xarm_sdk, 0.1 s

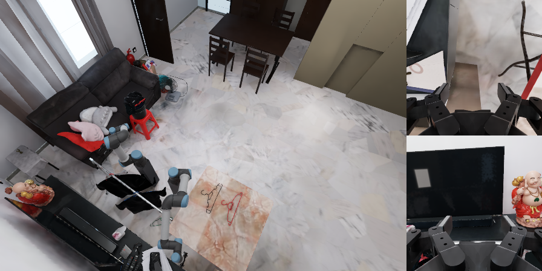R 153 -621 984, 100 -4 -6, -5 -100 -5, 72. L 688 762 772, -3 24 -97, -100 -9 1, 72. Camera 608 923 3115, -47 -23 -85, -44 90 0
right.set_servo_cartesian([152.8, -620.8, 983.7, -137.5, -85.6, -45.1])
right.set_gripper_position(723)
left.set_servo_cartesian([687.5, 762.4, 772.4, 179.4, 13.7, -85.2])
left.set_gripper_position(719)

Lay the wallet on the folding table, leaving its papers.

right.set_servo_cartesian([152.8, -620.8, 983.8, -136.5, -85.5, -46.0])
right.set_gripper_position(724)
left.set_servo_cartesian([767.9, 669.6, 741.4, 177.9, 7.9, -102.9])
left.set_gripper_position(721)
